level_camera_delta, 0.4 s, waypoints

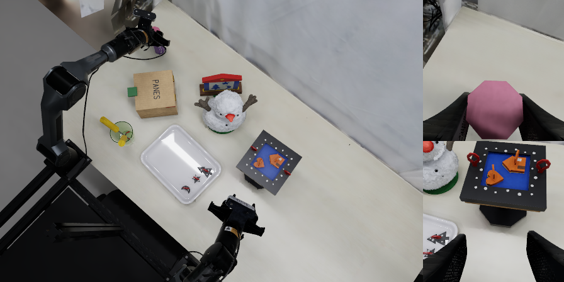R 91 1021 64, 32 71 63, 89 0 -45, 55. L -212 1156 701, 23 77 59, 94 -1 -35, 42. Camera 1273, 0 97 24, 100 0 0

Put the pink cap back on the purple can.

R500500500500501500501 L500503498499501500495
